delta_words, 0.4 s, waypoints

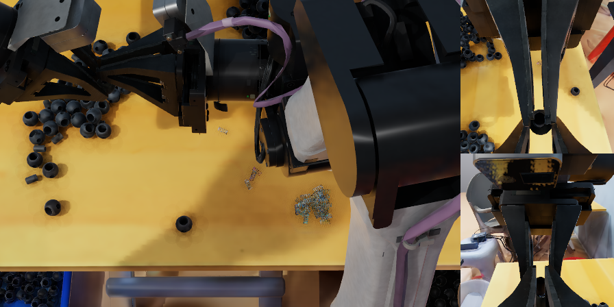R -109 577 424, -100 0 2, 2 3 100, 6. L -128 598 424, 78 62 -7, -7 -1 -100, 16. Camera 755, 0 87 50, 100 0 0

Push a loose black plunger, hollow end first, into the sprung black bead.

R down 7 away 1 tipnear 1 close 6 L up 3 away 1 tipaway 0 close 16
